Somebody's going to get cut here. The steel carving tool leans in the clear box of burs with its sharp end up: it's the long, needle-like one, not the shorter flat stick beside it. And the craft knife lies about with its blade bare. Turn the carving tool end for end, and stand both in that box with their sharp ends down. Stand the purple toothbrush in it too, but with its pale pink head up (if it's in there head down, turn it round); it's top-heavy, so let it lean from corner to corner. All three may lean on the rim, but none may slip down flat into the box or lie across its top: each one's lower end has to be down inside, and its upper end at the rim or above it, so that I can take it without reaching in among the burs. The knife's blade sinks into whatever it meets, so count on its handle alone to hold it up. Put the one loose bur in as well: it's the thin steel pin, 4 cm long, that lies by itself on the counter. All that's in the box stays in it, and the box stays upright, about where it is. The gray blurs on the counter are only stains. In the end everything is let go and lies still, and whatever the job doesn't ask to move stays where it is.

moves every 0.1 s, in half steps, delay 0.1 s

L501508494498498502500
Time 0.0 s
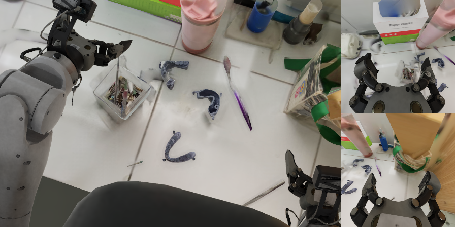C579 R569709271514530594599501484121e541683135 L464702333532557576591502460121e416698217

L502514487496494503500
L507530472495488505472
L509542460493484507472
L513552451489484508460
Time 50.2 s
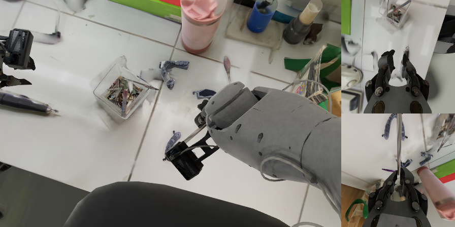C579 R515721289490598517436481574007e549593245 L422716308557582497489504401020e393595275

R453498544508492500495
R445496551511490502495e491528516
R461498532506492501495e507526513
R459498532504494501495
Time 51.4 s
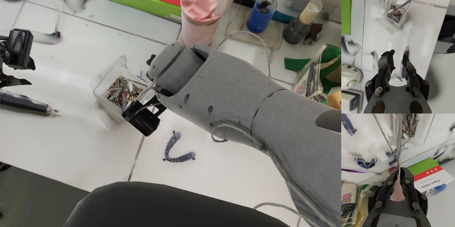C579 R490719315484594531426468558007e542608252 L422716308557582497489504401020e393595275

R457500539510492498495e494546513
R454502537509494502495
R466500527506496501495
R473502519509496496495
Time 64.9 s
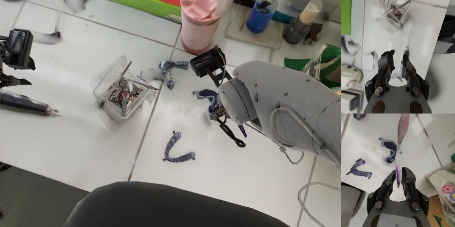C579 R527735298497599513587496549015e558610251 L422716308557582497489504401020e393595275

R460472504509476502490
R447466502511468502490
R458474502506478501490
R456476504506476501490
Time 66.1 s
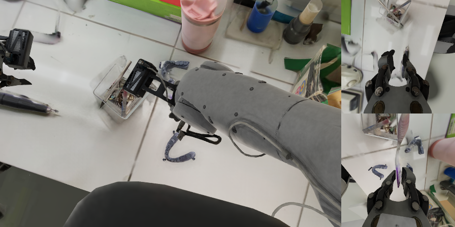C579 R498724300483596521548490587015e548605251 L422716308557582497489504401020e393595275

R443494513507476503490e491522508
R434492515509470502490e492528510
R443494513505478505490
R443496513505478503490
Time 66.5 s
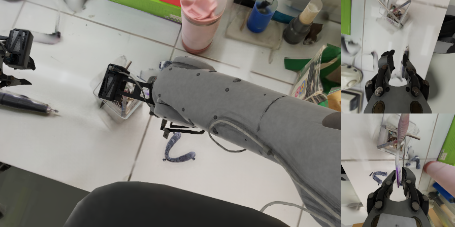C579 R486723302477595521531486594015e544608252 L422716308557582497489504401020e393595275

R434494517509472502490
R443494511507476503490e491530508
R445496511507478505490e502538510
R441498511506480509490
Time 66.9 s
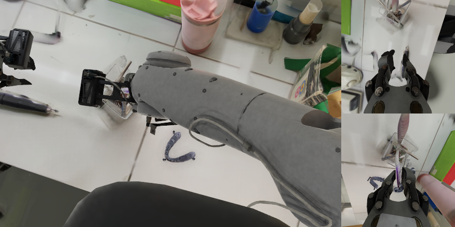C579 R475722305473594521513482598015e540613254 L422716308557582497489504401020e393595275

R447498510504482509490
R457504508502488510490
R465508509502494512490e510542508
R471508506502494510490e518546507
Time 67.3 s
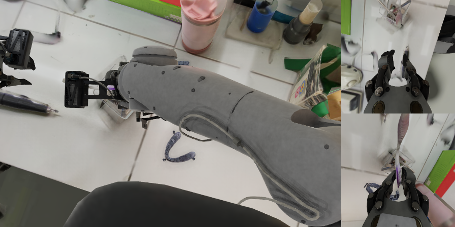C579 R465722307464591520503480598015e538618255 L422716308557582497489504401020e393595275

R476506503498498511490
R481504506500498510490
R491502504
R494504503499500504490
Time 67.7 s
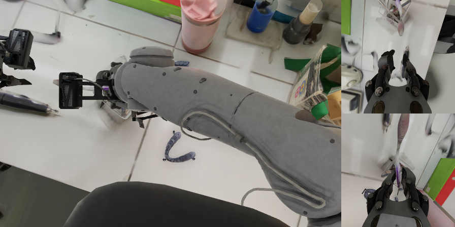C579 R460724307458589519501480598015e540625256 L422716308557582497489504401020e393595275

R491504506499502506490e517532503
R489506506500502508490e521538502
R486506503498502511490
R493504503499500506490
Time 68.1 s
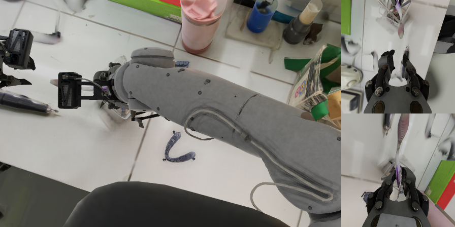C579 R458725307454587518502481598015e542629256 L422716308557582497489504401020e393595275

R496502503
R501500504
R501498504
R501498504
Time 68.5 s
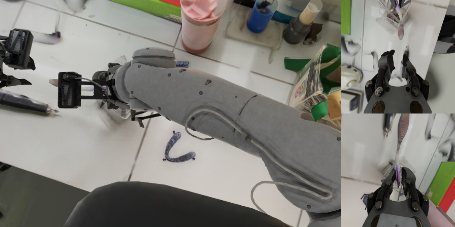C579 R458725307452586518502481598015e542631256 L422716308557582497489504401020e393595275

R501498504
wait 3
R502510502
R502520502
R506532499
R506534499
R506532499500502500490e510536498
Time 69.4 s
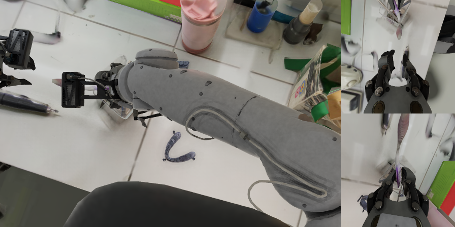C579 R459729308452586518503481598015e542634256 L422716308557582497489504401020e393595275

R502524498e512532498
R504518497
R508514500
R509514502
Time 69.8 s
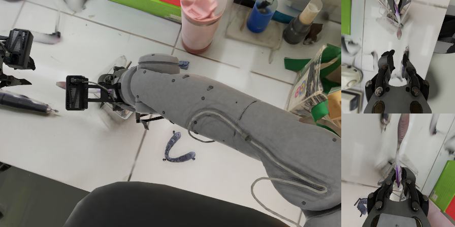C579 R460734308452586519503480598015e543639256 L422716308557582497489504401020e393595275

R508514500
R508510500e512518498
R508508500e514518497
R506508499
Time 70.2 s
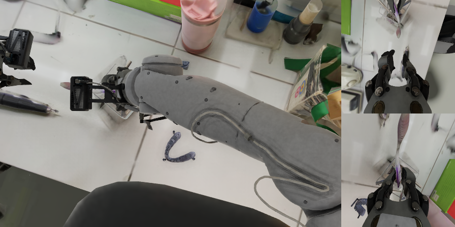C579 R461736308452586519503480598015e545640255 L422716308557582497489504401020e393595275

R504506499500500502514
R502504500500500502508
R502504500500500500505
hold
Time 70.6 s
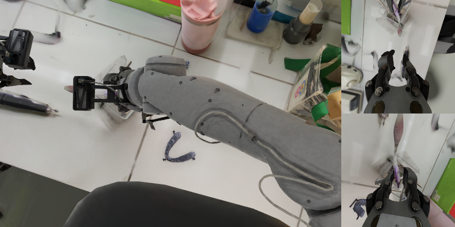C579 R462736308452585519503480598023e546642255 L422716308557582497489504401020e393595275

hold
hold
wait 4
R502494498
R506488497
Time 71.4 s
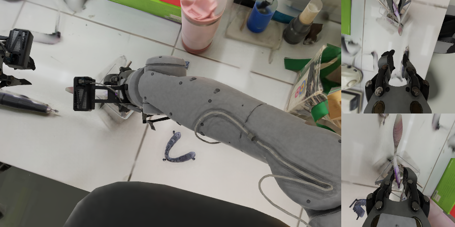C579 R462737308452585519503480598023e546642255 L422716308557582497489504401020e393595275

R514472497
R522460500
R531446494500502500511
R538436487498504500511
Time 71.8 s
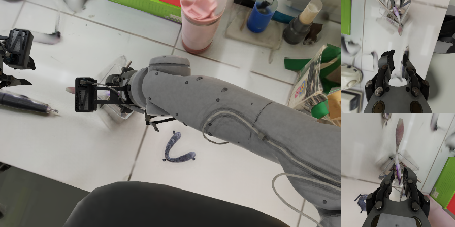C579 R464732306452586518503481598025e551637255 L422716308557582497489504401020e393595275

R550432476498512502520
R561434466497518505514
R554452463494514503521
R540466474496510503514
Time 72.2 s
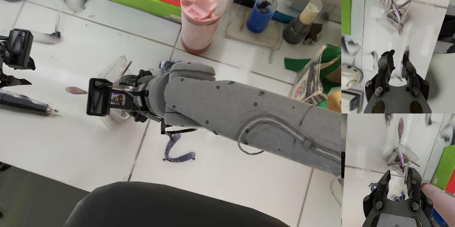C579 R474720300452585520512483598048e563629253 L422716308557582497489504401020e393595275

R527478481498510502508
R522482486498508502500
R518486486498506500500
R515488493
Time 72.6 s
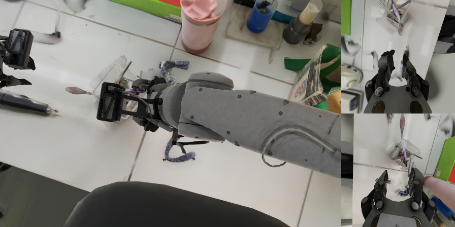C579 R479716296452585522518485597059e571625250 L422716308557582497489504401020e393595275

R513488493498504500500
R513488493
R513488493500504502500
R511490494500506502500
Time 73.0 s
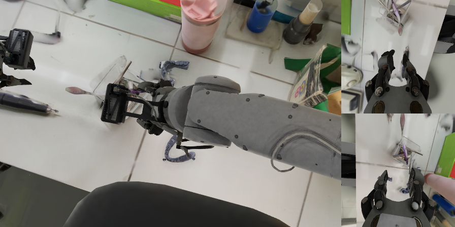C579 R481714294452585522520486597059e573624249 L422716308557582497489504401020e393595275

R509492494
R504494497
R502496502
R502496502
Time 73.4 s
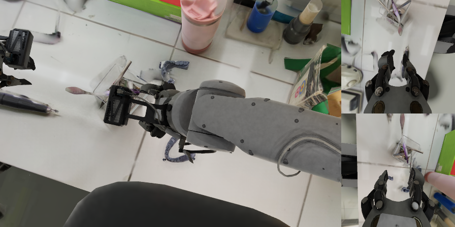C579 R482714293452585523523486596059e575624248 L422716308557582497489504401020e393595275

R502496502
R502496502
hold
hold
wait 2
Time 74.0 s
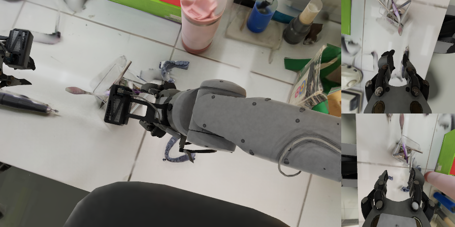C579 R482713293452585523523486596059e575623248 L422716308557582497489504401020e393595275

hold
hold
hold
hold
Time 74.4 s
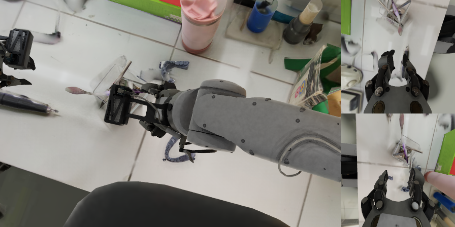C579 R482713293452585523523486596059e575623248 L422716308557582497489504401020e393595275

hold
hold
hold
hold
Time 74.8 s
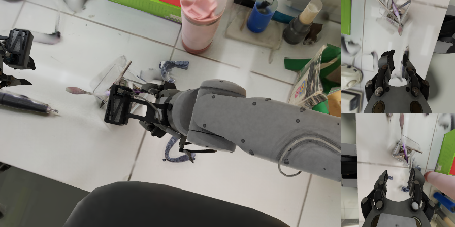C579 R482713293452585523523486596059e575623248 L422716308557582497489504401020e393595275

done
